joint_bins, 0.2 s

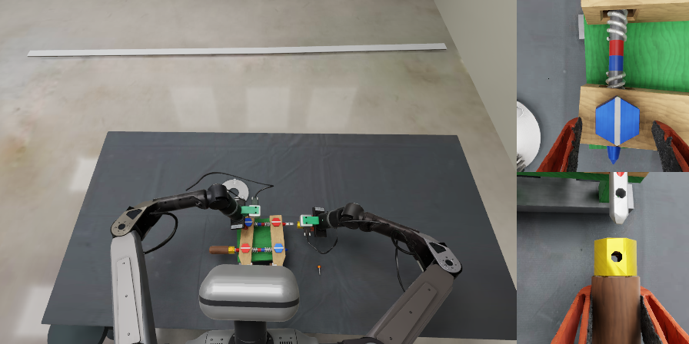R joints 24 127 -66 -9 -49 -34, 439 -204 111, 18 51 -84, 98 -1 20, 29. L joints -33 158 -79 5 68 13, 445 39 152, 0 -34 -94, -100 1 0, 49. Camera 52 -24 1212, 50 1 -87, -1 -100 -2

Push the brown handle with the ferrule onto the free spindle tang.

128 128 128 128 128 128 0 129 128 128 129 128 128 129
